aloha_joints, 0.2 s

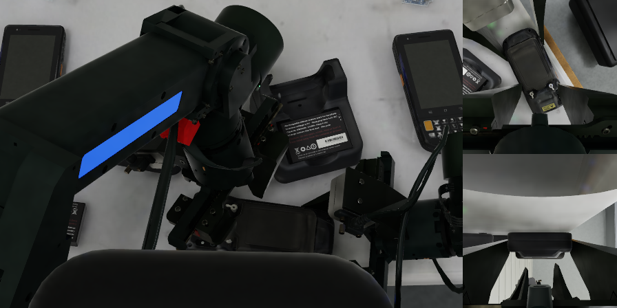R joints 5 136 61 8 -61 -65, 375 -67 16, 12 89 -45, -99 13 -1, 68. L joints -28 135 102 -56 11 -87, 379 3 65, -7 -19 -98, -86 52 -4, 53. Camera -9 4 849, 50 1 -87, 2 -100 0
[-0.488, 2.350, 1.777, -0.979, 0.192, -1.518, 0.63, 0.081, 2.381, 1.062, 0.147, -1.067, -1.138, 0.81]

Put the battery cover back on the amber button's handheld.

[-0.477, 2.345, 1.785, -1.007, 0.122, -1.328, 0.44, 0.081, 2.381, 1.062, 0.147, -1.067, -1.138, 0.33]
